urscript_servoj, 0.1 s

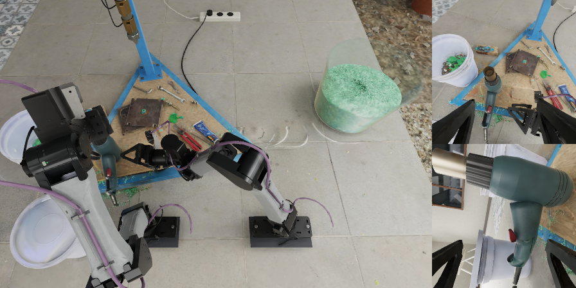R joints 60 124 61 54 -27 71, 214 288 132, 6 99 -13, 24 -14 -96, 89. L joints 24 56 94 -79 0 0, 192 314 395, 70 30 -65, 40 -91 1, 66. Camera -138 -8 904, 46 0 -89, 0 -100 0
servoj([1.0444, 2.1627, 1.0727, 0.9359, -0.4653, 1.2471]) # right
rq_move(2) # right
servoj([0.4157, 0.9726, 1.6373, -1.3768, 0.0027, -0.0057]) # left
rq_move(67) # left

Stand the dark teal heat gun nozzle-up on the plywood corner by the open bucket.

servoj([1.0261, 2.1181, 1.0650, 0.9094, -0.4632, 1.2082]) # right
rq_move(0) # right
rq_move(68) # left
